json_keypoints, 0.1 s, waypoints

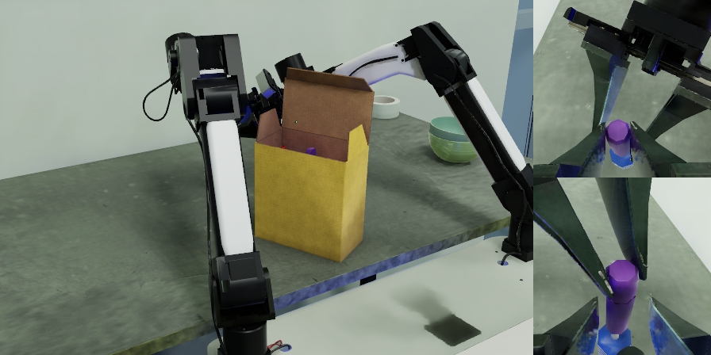R 522 33 158, 43 80 -41, 89 -32 32, 33. L 507 42 196, 37 -70 -61, -92 -20 -33, 17. Camera -640 667 592, 78 -49 -38, -53 -85 0
{"right": {"points": [470.3, -63.3, 207.8, 498.4, 41.4, 149.9, 546.1, 24.4, 166.8]}, "left": {"points": [462.7, 126.2, 269.2, 489.8, 38.4, 189.8, 524.2, 45.9, 201.9]}}

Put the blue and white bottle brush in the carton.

{"right": {"points": [469.9, -63.2, 205.4, 496.8, 41.4, 146.2, 546.0, 23.8, 162.9]}, "left": {"points": [462.9, 126.4, 269.0, 497.8, 40.2, 192.6, 516.3, 44.1, 199.2]}}
